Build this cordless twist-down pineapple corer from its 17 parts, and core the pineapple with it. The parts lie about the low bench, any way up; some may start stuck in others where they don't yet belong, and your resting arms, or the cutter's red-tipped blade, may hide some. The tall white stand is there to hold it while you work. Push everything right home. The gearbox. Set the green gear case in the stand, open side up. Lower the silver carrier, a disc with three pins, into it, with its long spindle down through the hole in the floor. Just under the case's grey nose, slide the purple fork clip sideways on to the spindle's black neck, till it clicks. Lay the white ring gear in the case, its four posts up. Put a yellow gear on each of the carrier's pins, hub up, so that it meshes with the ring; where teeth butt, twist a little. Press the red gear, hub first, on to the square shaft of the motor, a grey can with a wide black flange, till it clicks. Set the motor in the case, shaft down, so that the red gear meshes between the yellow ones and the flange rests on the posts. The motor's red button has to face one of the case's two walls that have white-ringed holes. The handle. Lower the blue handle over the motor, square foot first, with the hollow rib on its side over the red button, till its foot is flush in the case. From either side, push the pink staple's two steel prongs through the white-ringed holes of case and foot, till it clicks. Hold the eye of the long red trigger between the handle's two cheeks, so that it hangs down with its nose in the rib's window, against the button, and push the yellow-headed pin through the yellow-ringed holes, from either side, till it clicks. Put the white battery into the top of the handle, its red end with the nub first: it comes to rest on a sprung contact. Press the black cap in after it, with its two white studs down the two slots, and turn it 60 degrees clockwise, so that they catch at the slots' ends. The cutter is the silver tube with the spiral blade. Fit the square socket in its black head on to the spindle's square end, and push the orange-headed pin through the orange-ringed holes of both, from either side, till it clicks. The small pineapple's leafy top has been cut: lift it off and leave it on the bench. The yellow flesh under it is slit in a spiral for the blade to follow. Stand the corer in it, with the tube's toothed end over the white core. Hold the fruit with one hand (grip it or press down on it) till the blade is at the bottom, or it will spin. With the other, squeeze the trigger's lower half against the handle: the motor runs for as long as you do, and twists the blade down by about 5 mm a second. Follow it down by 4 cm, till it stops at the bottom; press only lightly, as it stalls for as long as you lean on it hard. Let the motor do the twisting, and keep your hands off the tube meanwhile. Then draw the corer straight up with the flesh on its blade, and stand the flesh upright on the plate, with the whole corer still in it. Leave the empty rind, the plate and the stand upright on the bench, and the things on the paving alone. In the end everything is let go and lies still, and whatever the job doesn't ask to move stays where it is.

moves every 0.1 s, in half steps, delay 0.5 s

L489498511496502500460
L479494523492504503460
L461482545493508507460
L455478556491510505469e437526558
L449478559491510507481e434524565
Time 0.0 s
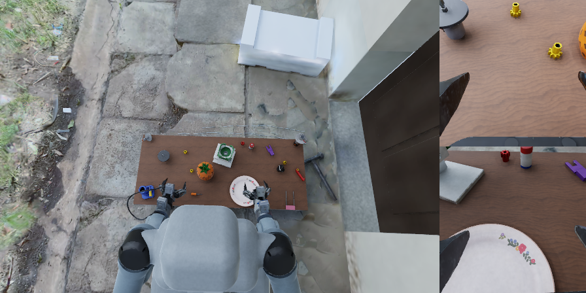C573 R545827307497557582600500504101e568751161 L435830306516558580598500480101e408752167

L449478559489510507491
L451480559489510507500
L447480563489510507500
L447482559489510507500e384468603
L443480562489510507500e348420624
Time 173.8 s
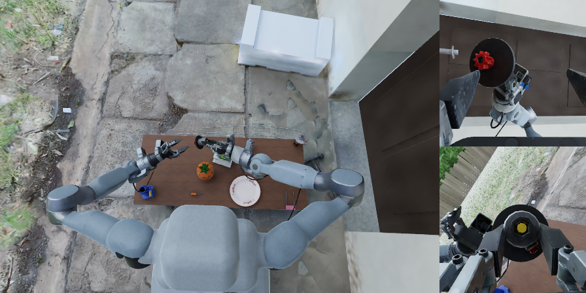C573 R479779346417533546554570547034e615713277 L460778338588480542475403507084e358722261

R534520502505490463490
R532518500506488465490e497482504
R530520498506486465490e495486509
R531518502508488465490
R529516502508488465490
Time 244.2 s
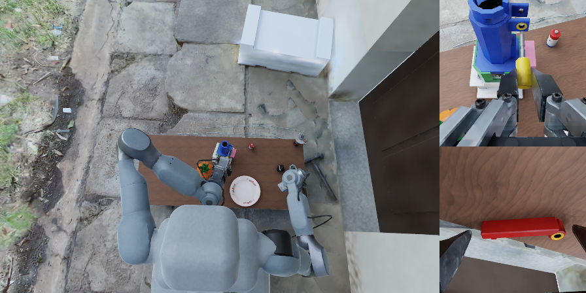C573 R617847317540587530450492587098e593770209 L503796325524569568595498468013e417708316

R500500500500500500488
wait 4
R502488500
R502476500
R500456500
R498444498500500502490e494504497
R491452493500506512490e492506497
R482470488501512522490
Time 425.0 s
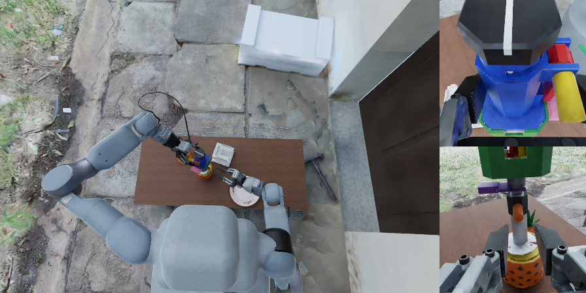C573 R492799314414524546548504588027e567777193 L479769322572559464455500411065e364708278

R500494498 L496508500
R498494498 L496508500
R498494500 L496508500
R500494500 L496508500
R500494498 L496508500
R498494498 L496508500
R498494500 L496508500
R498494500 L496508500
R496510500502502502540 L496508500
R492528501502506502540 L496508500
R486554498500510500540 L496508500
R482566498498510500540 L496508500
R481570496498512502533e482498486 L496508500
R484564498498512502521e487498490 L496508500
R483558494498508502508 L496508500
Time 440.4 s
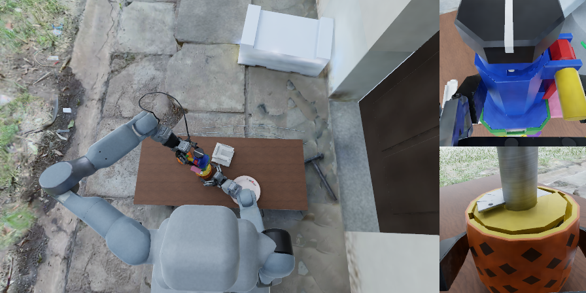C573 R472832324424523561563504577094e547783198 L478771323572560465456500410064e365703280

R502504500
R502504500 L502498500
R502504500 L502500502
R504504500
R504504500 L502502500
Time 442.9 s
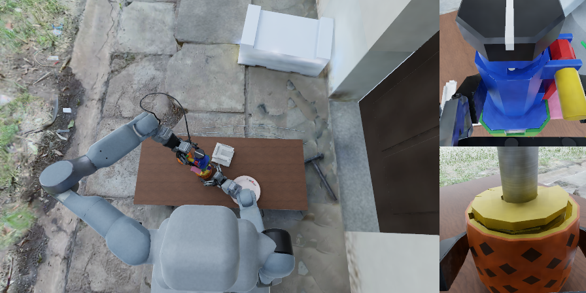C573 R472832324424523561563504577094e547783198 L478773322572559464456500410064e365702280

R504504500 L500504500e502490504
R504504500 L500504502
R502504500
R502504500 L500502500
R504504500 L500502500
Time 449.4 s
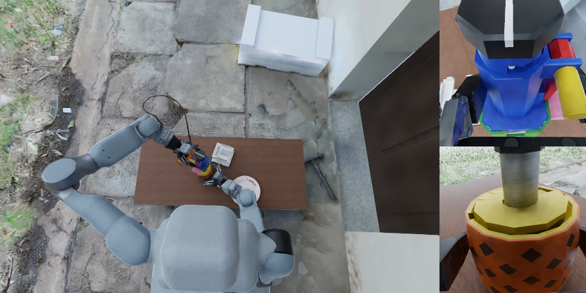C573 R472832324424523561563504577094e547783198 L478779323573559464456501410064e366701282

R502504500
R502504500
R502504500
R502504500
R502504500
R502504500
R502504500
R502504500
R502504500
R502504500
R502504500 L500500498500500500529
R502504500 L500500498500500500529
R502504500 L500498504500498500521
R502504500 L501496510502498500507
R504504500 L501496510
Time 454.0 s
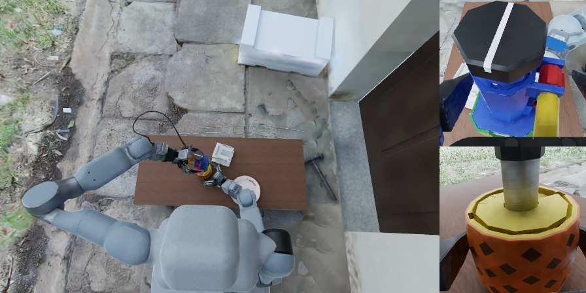C573 R472832324424523561563504577094e547783198 L477777321582557489488499401092e357702264

R504504500 L500496504502500500492
R504504500 L500496502502500500492
R502504500 L500496502502500500492
R502504500 L500498504502500500492
R504504500 L500498504500500500492
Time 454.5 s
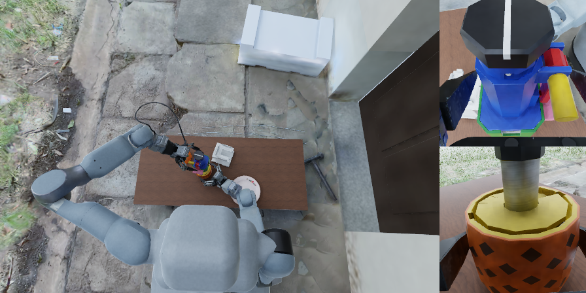C573 R472832324424523561563504577094e547783198 L476778323580556478473501404088e360702272

R504504500 L500498504500500500492
R502504500 L500498502502502500492
R502504500 L500498502502502500492
R504504500 L500498502500500500492
R504504500 L500498502500500500493
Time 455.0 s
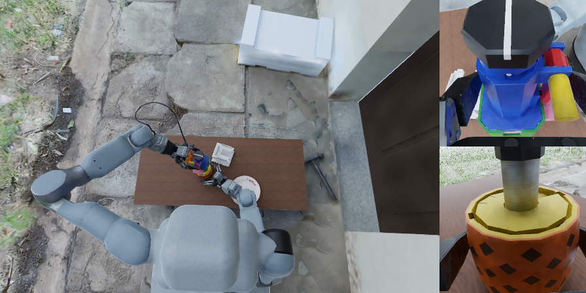C573 R472832324424523561563504577094e547783198 L477778323580556478473501404074e360702272

R502504500 L500498502500500500494
R502504500 L500498502502500500495
R504504500 L500494502502500500493
R504504500 L500492502
R502504500 L500484502
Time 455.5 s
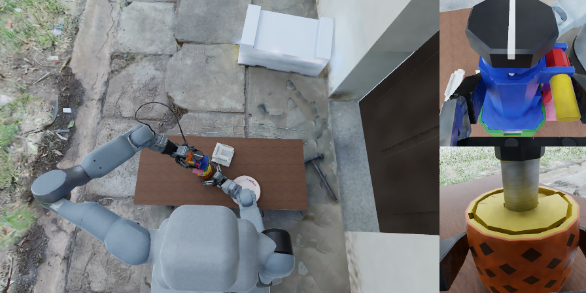C573 R472832324424523561563504577094e547783198 L477778323580556478473501404066e360702272

R502504500 L500474502
R504504500 L502458504
R504504500 L504446503
R504504500 L508430501
R504504500 L508424501
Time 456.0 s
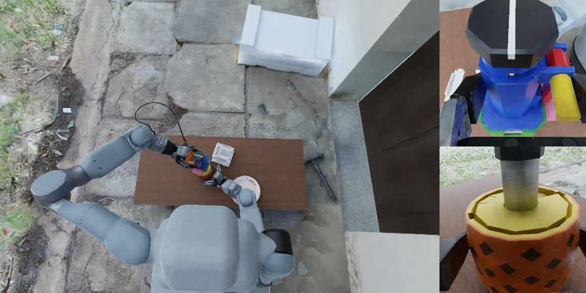C573 R472832324424523561563504577094e547783198 L476777323580556478473501404065e360702271

R504504500 L508424503
R504504501 L508424503
R504504501 L507440505
R504504501 L507454505e500502498
R504504500 L504470503e500506500
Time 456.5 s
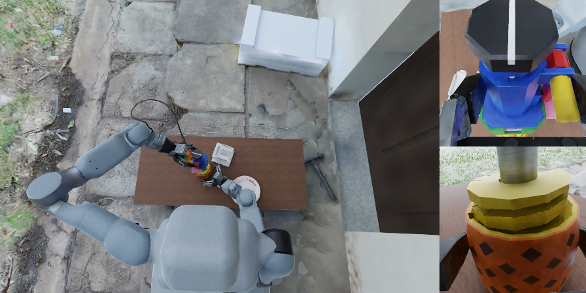C573 R471832324424523561563504577094e547783198 L475769323579557478474499403065e359700270

R504504500 L504480503
R504504501 L504488501
R504504501 L504488501
R504504500 L504488501
R504504501 L504488503
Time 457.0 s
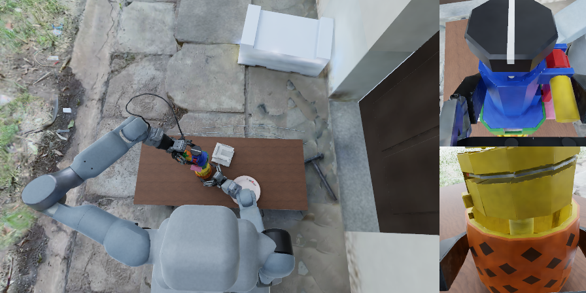C573 R471832324424523561563504577094e547783198 L476758323579557478473500404065e358698268

R504504501 L504486503
R504504501 L504488501
R504504501 L504490501
R504504500 L504490501
R504504501 L502490502
R504504501 L502490502
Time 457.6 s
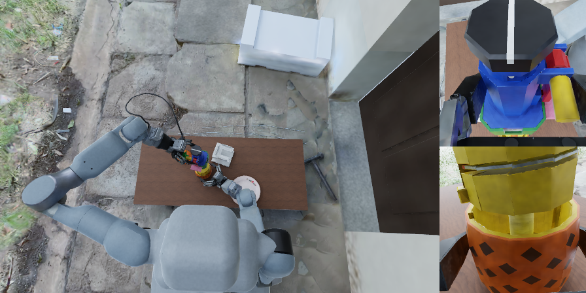C573 R471832324424523561563504577094e547783198 L476758323579557478473501404065e358699268

R504504501 L502492502
R504504501 L502492502
R504504500 L502492502
R504504500 L502494502
R504504501 L502496502
R504504501
R504504501
R504504501
R504504500
R504504500
R504504501
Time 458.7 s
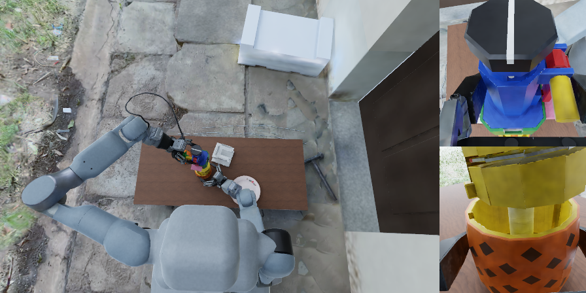C573 R471832324424523561563504577094e547783198 L476757323580556478473501404065e358699268

R504504501
R504504500
R504504500
R504504501
R504504501
R504504501
R504504500
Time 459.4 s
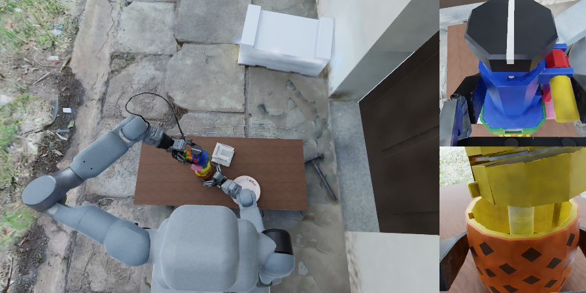C573 R471832324424523561563504577094e547783198 L476757323580556478473501404065e358699268

R504504500
R504504501
R504504501
R504504501
R504504500
R504504500
R504504501
R504504501
R504504501
R504504500
R504504500
R504504501
R504504501
R504504501
R504504500
R504504500
R504504501
R504504501
R502504500500500500514
R502502500500500500508
R502500500500500500506
R498488502
R502486500
R504484498
R511484493
R517482488
R524482483 L509498493
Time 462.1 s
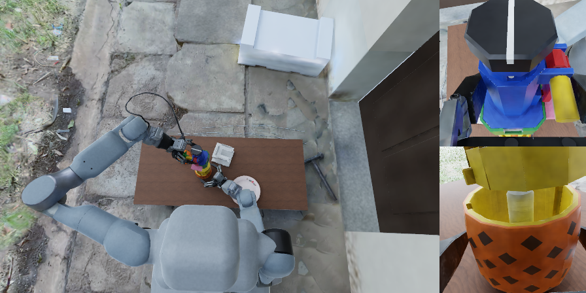C573 R472834324424525561563505577100e547783198 L476757323580556478473501404065e358699268

R528480480 L521498487498502502490
R539474473 L543498470
R548470466 L560498460
R535476475 L542498464
R537478475504500498500 L536498467500504502490
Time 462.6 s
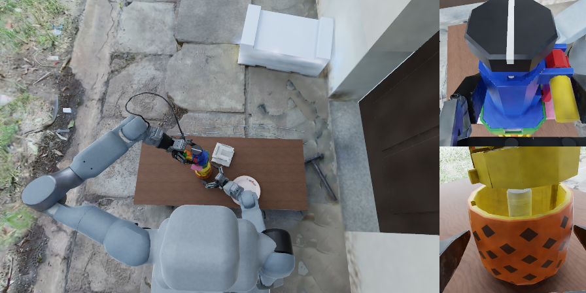C573 R476833321425525561564505577100e549781195 L477757323580556479473502404065e358698269

R549474470 L541502471
R554478467502498498500e547474470 L546498464
R555478469500498496500e547472472 L544498464498504502490
R557476469500498496500 L542502466
R558478464500500496500 L544500466e515514524
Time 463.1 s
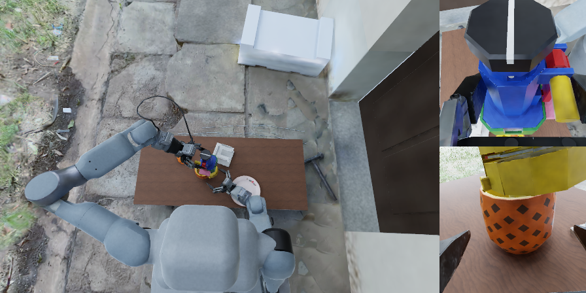C573 R485830315425525561564505577100e556777188 L487757317579557478473501404065e360698273

R536484479 L527500476e508516513
R535482477500498498500 L527504476500502502490
R547476472500498498500 L535510477
R562480466499498494500 L544508466
R535484477 L525506475
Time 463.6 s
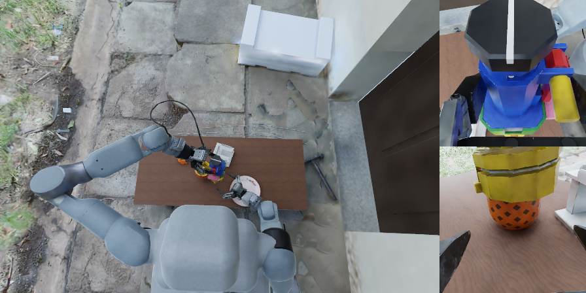C573 R501827306426530560564505577100e565771180 L499756310578558477472500404065e364698278

R536482479502498498500 L524510481
R545476470502498498500 L534518484
R560480464499500494500 L541520473
R533484478e528468484 L524514479
R533482478502498498500e531468486 L524518483
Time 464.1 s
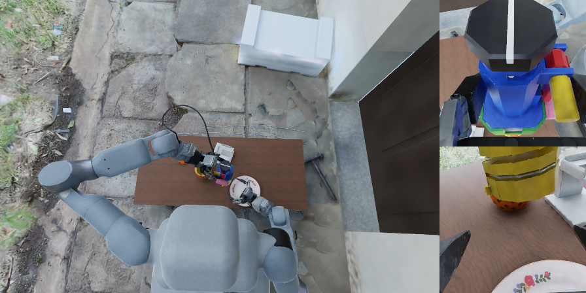C573 R513826299427534559564504577100e571764174 L507756305577559477471500404065e367700284

R545478472502496498500 L532526486
R560480464499498494500 L538530481498502502490
R536484479 L520522485
R533484478500498498500 L521524487
R545478472500498498500 L529532488
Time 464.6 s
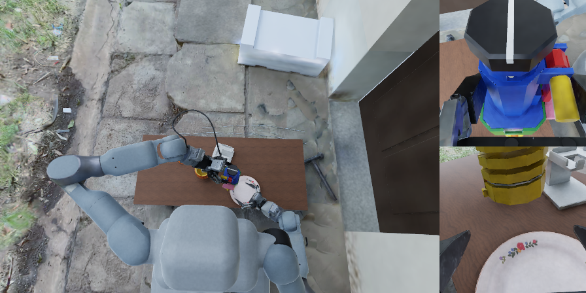C573 R524823293428537559565504576100e577756170 L514760302577559477471501404065e372701289

R560480466499498494500 L536538483
R533486478e521466491 L520526485e523500521
R533486478502498498500e523466493 L521526487e525500521
R541484473500498498500 L529528490
R549488470 L531528486
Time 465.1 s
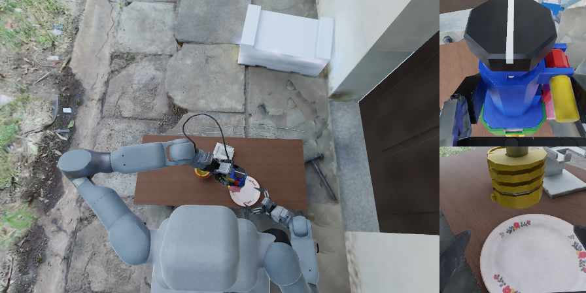C573 R537821286430541558565504576100e582748166 L523765300577559477471501404065e378704296

R536486479500498496500 L522524485
R524490483 L519526488
R515488488 L519526492
R511488491 L515526492
R509490493 L513520490e518500512
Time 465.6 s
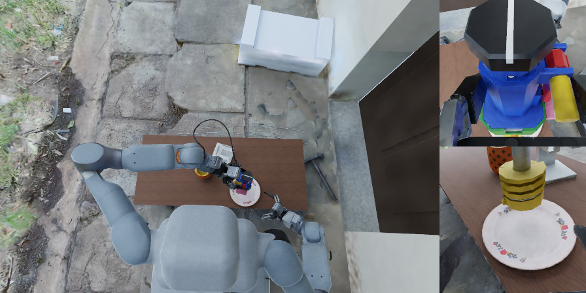C573 R549819279431545557565503576100e586740163 L530770297577560477471500404065e385706301

R505492495502498500500 L509516491e513494508
R500492498 L503514494
R494490501 L500516498
R492492501 L500520498
R492492501 L500520496
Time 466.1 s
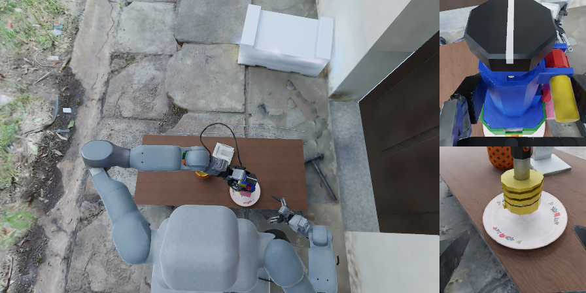C573 R555818275432546556565503576100e588736162 L535775296577559477471500404065e390709304

R492492503 L499514494
R492490503 L499508494
R492490503 L499504494
R492492501 L499504494
R492492501 L499504494
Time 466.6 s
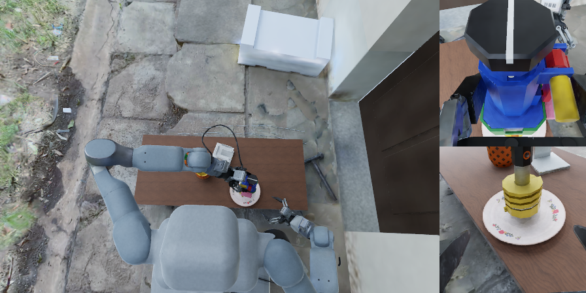C573 R556819275432547556565503576100e588736162 L535778296577560477471500404065e391709305

R492492503 L499504494
R492490503 L500502496
R492490501
R492492501
R492492501
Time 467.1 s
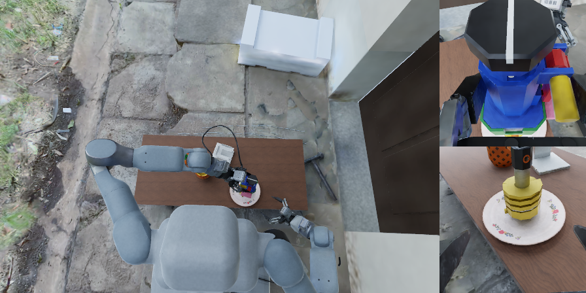C573 R556819275432547556565503576100e588736162 L535779296577560477471500404065e392709305

R492492503
R492492503
R492492501
R490490503
R490490503
R492492503
R492492501
R492492501
R492492503
R492492503
R492492503
R490490503
R490490503
R492492501
R494494501
R494494501
R494494501
R494494501 L500506500
R494494501 L500512500
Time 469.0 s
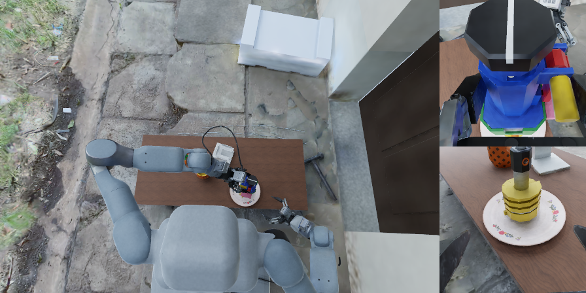C573 R556818275432547556565503576100e588736162 L535779295577560476471500404065e392710305

R494496501 L500512500
R496496500 L500510504
L503510506
L501510506
L500510504
L500508504
L500506504
L499504504
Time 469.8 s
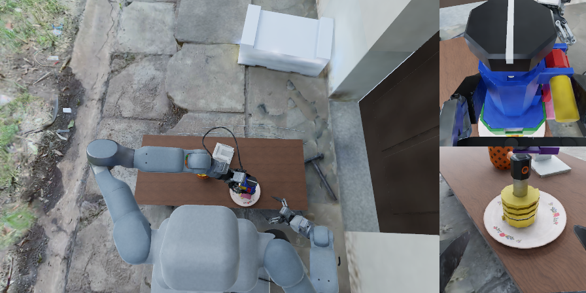C573 R555818275431546556564502577100e588736162 L535782295577559476470500405065e392710305

L499504504
L499504504
L499504504
L499504504
L498504502
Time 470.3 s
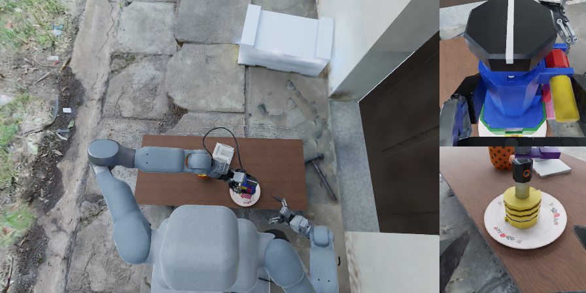C573 R555817275431546556564503577100e588736162 L536782295577559476470500405065e392711306

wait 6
L500500500500500500528
L500500500500500500528
L498502500500500500522
L498502502500500502507
hold
hold
hold
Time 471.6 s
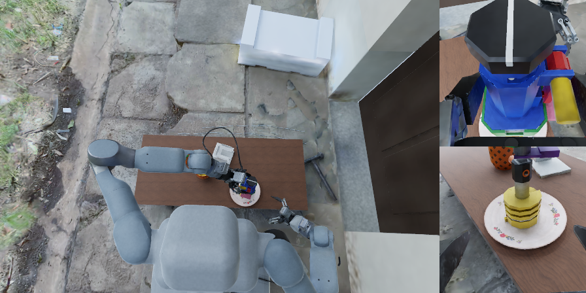C573 R555817275431546556564502577100e588736162 L536783295577559476470500404078e392711306

hold
hold
hold
L488492503
L477482507
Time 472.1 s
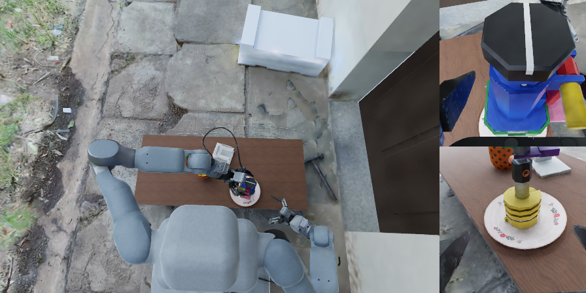C573 R555817275431546556564502577100e588736162 L536783295577559476470500404092e392711306

L459468513
L449458514
L446454517
L445454515
L461466511e459490465
L475476509e473498475
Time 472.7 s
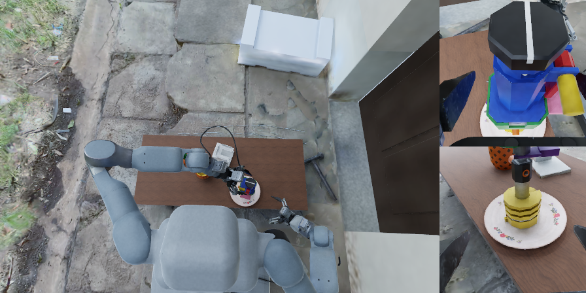C573 R555817275431546556564502577100e588736162 L531780296576560476470499405092e388708303

L488490501
L496498499
hold
hold
hold
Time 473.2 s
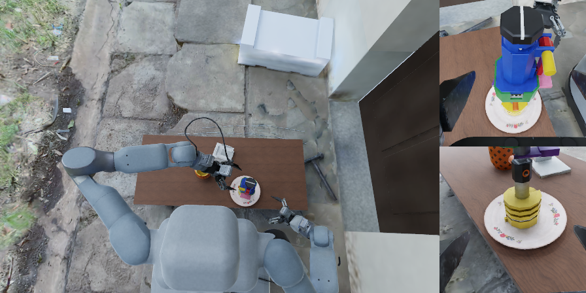C573 R555817275431546556564502577100e588736162 L520770300577560476470500404092e378703296

hold
hold
hold
hold
hold
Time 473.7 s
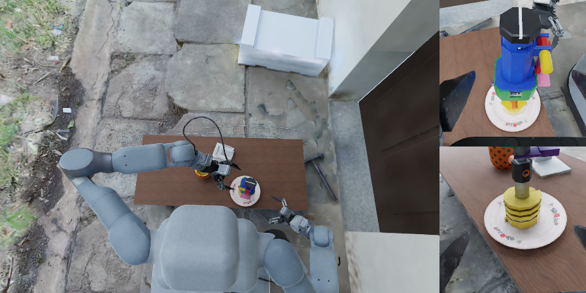C573 R555817275431546556564502577100e588736162 L519770300577560476470500404092e377703294

hold
hold
hold
hold
hold
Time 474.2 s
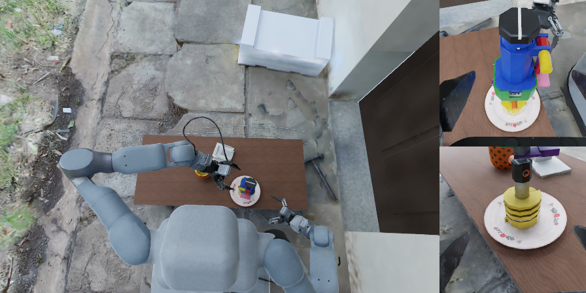C573 R555817275431546556564502577100e588736162 L519770300577560476470500404092e377703294

hold
hold
hold
hold
hold
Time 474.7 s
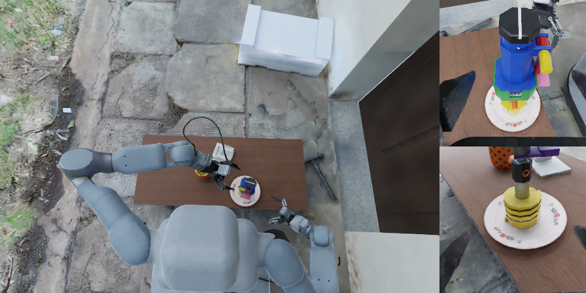C573 R555817275431546556564502577100e588736162 L519770300577560476470500404092e377703294

done
